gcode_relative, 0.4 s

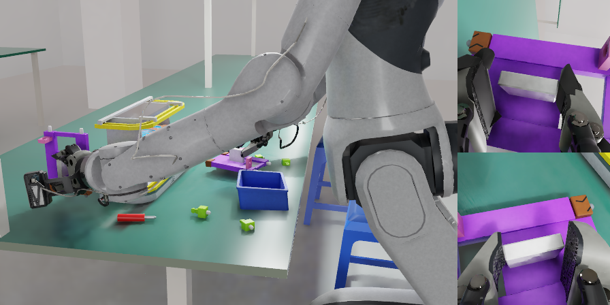R 295 -117 61, 48 77 -43, 87 -48 10, 45. L 596 235 98, 86 -47 -21, 20 -9 98, 45. Camera -28 1159 452, 25 -92 -29, -97 -26 0

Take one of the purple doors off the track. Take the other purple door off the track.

T1 G91 G1 X0.6 Y0.4 Z-13.8 A0.0 B0.0 C0.0 S58.3
T2 G91 G1 X0.0 Y0.0 Z0.0 A0.0 B0.0 C0.0 S0.0
